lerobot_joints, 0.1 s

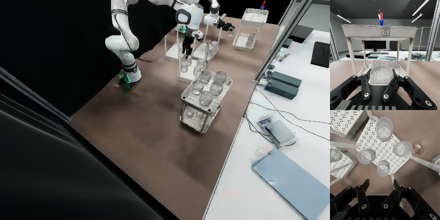R joints -64 -36 95 -122 33 108 -35, 382 -228 195, -14 -16 -98, 74 -67 0, 80. L joints 94 71 -61 -150 -151 123 -122, 563 547 130, 99 -1 -10, -1 -100 -1, 68. Camera 854 -1148 861, -37 44 -82, 83 56 -7
{"right_j1.pos": -64.0, "right_j2.pos": -36.0, "right_j3.pos": 95.3, "right_j4.pos": -122.2, "right_j5.pos": 33.3, "right_j6.pos": 108.5, "right_j7.pos": -34.7, "right_grip.pos": 90, "left_j1.pos": 93.6, "left_j2.pos": 71.1, "left_j3.pos": -60.9, "left_j4.pos": -150.3, "left_j5.pos": -150.6, "left_j6.pos": 123.0, "left_j7.pos": -121.6, "left_grip.pos": 77}

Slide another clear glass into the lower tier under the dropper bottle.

{"right_j1.pos": -66.9, "right_j2.pos": -37.3, "right_j3.pos": 99.6, "right_j4.pos": -123.7, "right_j5.pos": 35.6, "right_j6.pos": 111.9, "right_j7.pos": -35.7, "right_grip.pos": 90, "left_j1.pos": 89.9, "left_j2.pos": 72.2, "left_j3.pos": -61.7, "left_j4.pos": -145.9, "left_j5.pos": -152.6, "left_j6.pos": 124.1, "left_j7.pos": -121.7, "left_grip.pos": 32}
